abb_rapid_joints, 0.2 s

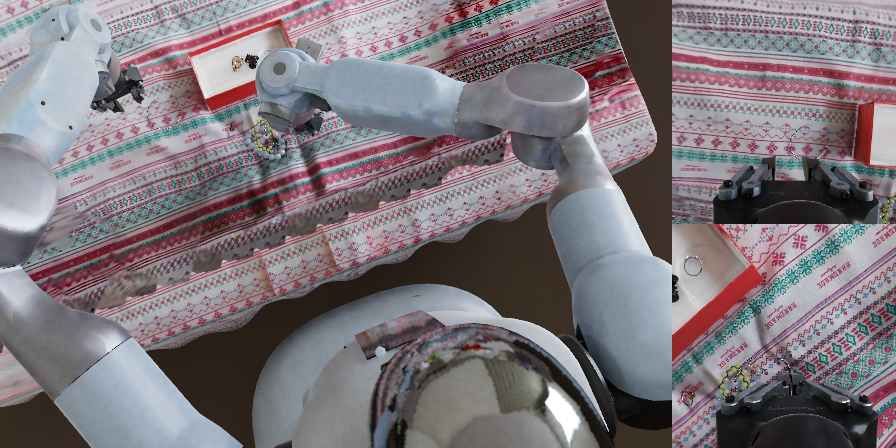R joints -3 77 -54 65 149 5 73, 496 -8 23, 5 0 -100, -64 -77 -3, 3. L joints -39 -70 118 -58 -167 42 -25, 610 244 126, 6 0 -100, 10 -100 1, 29. Camera 125 58 1307, 14 -5 -99, -36 -93 0
T_ROB_R: MoveAbsJ [-3.0,77.0,-53.7,65.2,148.8,4.9,73.4], vmax, fine, tool0;
T_ROB_R: g_MoveTo 2.6;
T_ROB_L: MoveAbsJ [-38.7,-69.6,117.6,-57.5,-166.6,42.2,-25.0], vmax, fine, tool0;
T_ROB_L: g_MoveTo 29.2;

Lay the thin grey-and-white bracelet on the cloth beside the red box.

T_ROB_R: MoveAbsJ [-1.5,75.8,-52.8,68.1,149.6,5.7,75.6], vmax, fine, tool0;
T_ROB_R: g_MoveTo 0.0;
T_ROB_L: g_MoveTo 30.3;
